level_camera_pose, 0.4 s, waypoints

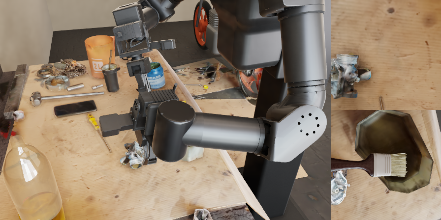R -65 509 825, 21 91 -35, -17 -32 -93, 18. L -76 574 651, -25 92 30, -30 -37 88, 107. Camera 701, -1 56 83, 100 1 0
R484627456521591465483468407018 L481644413475592530470463588107

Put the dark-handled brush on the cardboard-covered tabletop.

R482624459522590462474468409000 L481644412475592529470464588107
